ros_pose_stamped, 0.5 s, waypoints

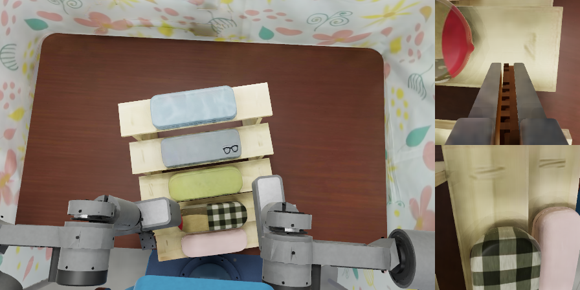R 223 -108 204, 0 -2 -100, -99 -17 0, 68. L 193 118 196, -9 -13 -99, -23 97 -10, 0. Camera 234 -10 940, 17 1 -98, 6 -100 0
right_pose: {position: {x: 0.2228, y: -0.1080, z: 0.2039}, orientation: {x: 0.764, y: -0.645, z: 0.009, w: 0.007}}
right_gripper: {position: 0.0680}
left_pose: {position: {x: 0.1931, y: 0.1175, z: 0.1961}, orientation: {x: 0.112, y: -0.991, z: 0.059, w: 0.051}}
left_gripper: {position: 0.0000}

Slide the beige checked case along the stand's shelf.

right_pose: {position: {x: 0.2228, y: -0.1080, z: 0.2039}, orientation: {x: 0.765, y: -0.644, z: 0.010, w: 0.007}}
left_pose: {position: {x: 0.1913, y: 0.1125, z: 0.1807}, orientation: {x: 0.091, y: -0.992, z: 0.061, w: 0.055}}
